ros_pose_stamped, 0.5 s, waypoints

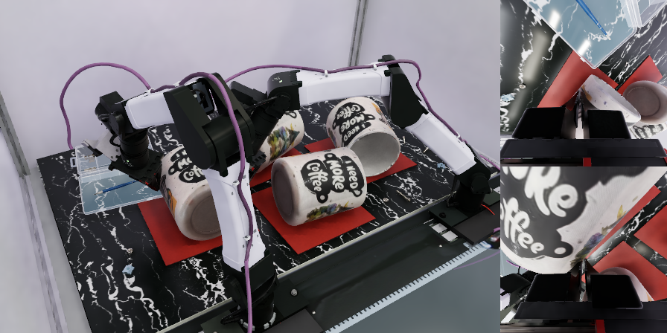R 263 186 100, 16 45 -88, 54 -78 -31, 0. L 383 354 95, 39 -9 -92, 53 -80 30, 0. Camera -424 576 752, 69 -41 -60, -52 -85 0
right_pose: {position: {x: 0.2625, y: 0.1857, z: 0.1003}, orientation: {x: -0.934, y: -0.259, z: -0.140, w: 0.203}}
right_gripper: {position: 0.0000}
left_pose: {position: {x: 0.3826, y: 0.3537, z: 0.0949}, orientation: {x: 0.931, y: 0.303, z: 0.174, w: 0.104}}
left_gripper: {position: 0.0000}

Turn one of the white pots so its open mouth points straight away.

right_pose: {position: {x: 0.2630, y: 0.1696, z: 0.0926}, orientation: {x: -0.932, y: -0.283, z: -0.146, w: 0.171}}
left_pose: {position: {x: 0.3859, y: 0.3879, z: 0.0964}, orientation: {x: 0.932, y: 0.302, z: 0.174, w: 0.101}}
